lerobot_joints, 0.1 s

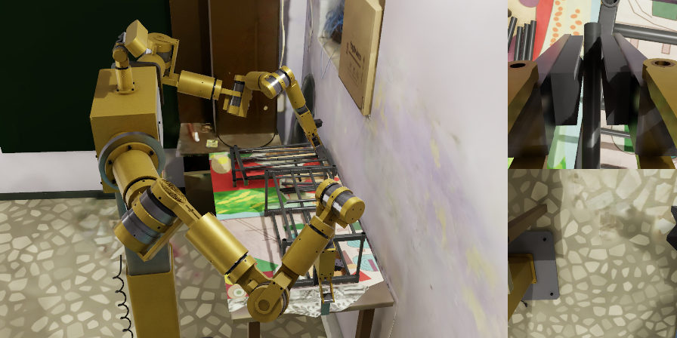R joints -47 39 87 -99 58 134 29, 441 -464 268, 3 2 -100, -2 -100 -2, 91. L joints 14 85 -29 -68 -41 107 -71, 600 241 282, 38 9 -92, 17 -99 -3, 11. Camera 122 -1490 1426, 11 82 -56, 99 -13 0
{"right_j1.pos": -46.8, "right_j2.pos": 39.4, "right_j3.pos": 86.5, "right_j4.pos": -98.8, "right_j5.pos": 58.0, "right_j6.pos": 134.3, "right_j7.pos": 28.8, "right_grip.pos": 100, "left_j1.pos": 13.7, "left_j2.pos": 84.7, "left_j3.pos": -29.4, "left_j4.pos": -68.2, "left_j5.pos": -41.1, "left_j6.pos": 106.6, "left_j7.pos": -71.4, "left_grip.pos": 12}

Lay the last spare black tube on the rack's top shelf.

{"right_j1.pos": -46.8, "right_j2.pos": 39.4, "right_j3.pos": 86.5, "right_j4.pos": -98.8, "right_j5.pos": 58.0, "right_j6.pos": 134.3, "right_j7.pos": 28.8, "right_grip.pos": 100, "left_j1.pos": 14.5, "left_j2.pos": 85.5, "left_j3.pos": -29.7, "left_j4.pos": -68.2, "left_j5.pos": -40.1, "left_j6.pos": 105.4, "left_j7.pos": -71.3, "left_grip.pos": 0}
